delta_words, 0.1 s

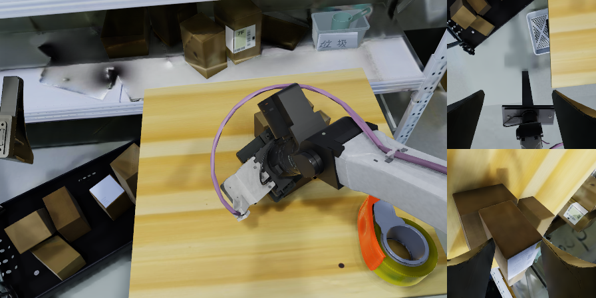R 66 579 410, -33 83 46, -58 -56 60, 56. L -336 391 292, 3 88 47, 100 -1 -5, 87. Camera 794, -5 81 59, 100 6 0

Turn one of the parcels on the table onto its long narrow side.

R close 33 L right 0 tipaway 0
